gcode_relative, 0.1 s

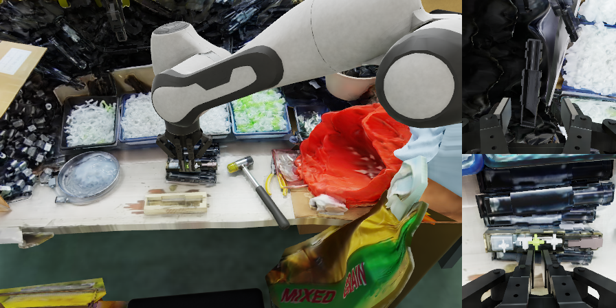R 502 52 48, -12 1 -99, -11 -99 0, 9. L 768 191 262, 17 0 -99, -98 -12 -17, 50. Camera -124 -13 727, 69 -4 -72, -8 -100 -2

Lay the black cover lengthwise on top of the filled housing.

T1 G91 G1 X-0.4 Y-0.5 Z11.3 A0.0 B0.0 C0.0 S9.3
T2 G91 G1 X0.0 Y0.0 Z0.0 A0.0 B0.0 C0.0 S49.8
